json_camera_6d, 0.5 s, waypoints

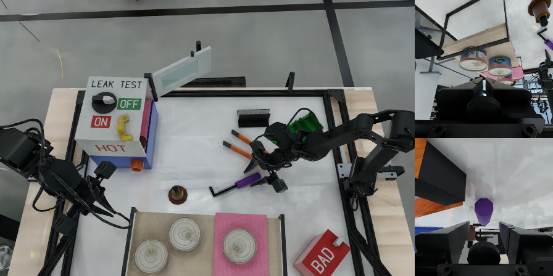R 140 129 1050, -72 56 41, 41 82 -40, 44. L -231 177 768, 61 63 48, 49 -78 40, 0. Camera 1034, -1 -43 -90
{"right": {"position": [0.140, 0.129, 1.050], "rotation": [0.564, 0.119, 0.817, 0.409, 0.819, -0.402], "gripper": 0.044}, "left": {"position": [-0.231, 0.177, 0.768], "rotation": [-0.625, 0.004, 0.781, 0.490, -0.776, 0.397], "gripper": 0.000}}

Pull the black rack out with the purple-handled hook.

{"right": {"position": [0.137, 0.137, 1.061], "rotation": [0.566, 0.121, 0.816, 0.410, 0.817, -0.405], "gripper": 0.045}, "left": {"position": [-0.231, 0.177, 0.767], "rotation": [-0.624, 0.005, 0.781, 0.490, -0.777, 0.396], "gripper": 0.000}}
